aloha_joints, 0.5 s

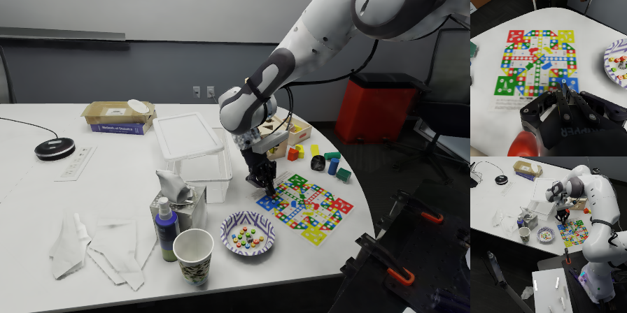R joints -6 67 6 -78 -10 110 2, 523 -21 31, -58 -4 -81, -4 100 -3, 11. Camera 167 515 590, 58 -59 -56, -70 -72 4
[-0.099, 1.178, 0.100, -1.370, -0.169, 1.928, 0.032, 0.12]

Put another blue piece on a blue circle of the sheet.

[-0.103, 1.236, 0.111, -1.281, -0.139, 1.867, 0.026, 0.00]
